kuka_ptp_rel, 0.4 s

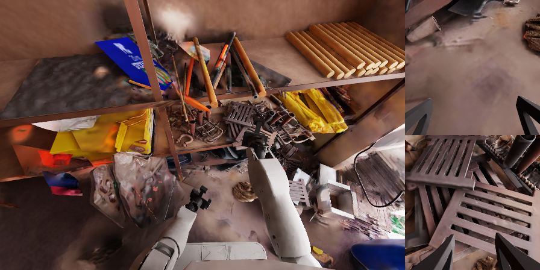R joints 1 -3 10 102 -23 -45 -35, 613 -194 553, 76 -20 -62, -25 -97 1, 43. L joints 8 1 -24 -26 -4 -17 10, 455 41 121, 63 -44 -64, -57 -82 1, 89. Torso joints -555. Base. Camera 159 63 1212, 57 -1 -82, -2 -100 1

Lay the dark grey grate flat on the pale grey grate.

R: PTP_REL {A1 -9.84, A2 3.44, A3 -0.82, A4 -10.72, A5 -3.06, A6 -2.40, A7 -5.73}
L: GRIP(89.2)
